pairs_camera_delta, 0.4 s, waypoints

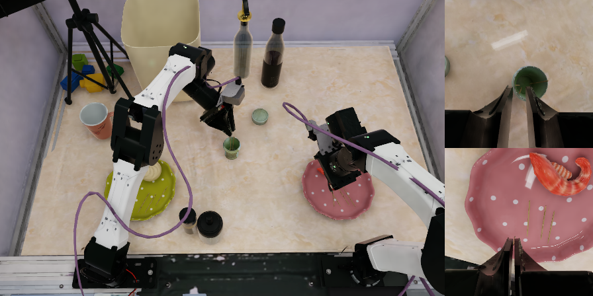R 281 95 940, -10 27 96, 91 -37 20, 1. L 24 -52 999, 74 62 25, -42 72 -55, 13. Camera 953, -1 -48 -88

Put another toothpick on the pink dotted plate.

R: position x=-9 y=+3 z=+43 rotation rx=-12.6 ry=+5.4 rz=-3.1 grip=-1 | L: position x=-3 y=+9 z=+14 rotation rx=-1.7 ry=-1.2 rz=+0.7
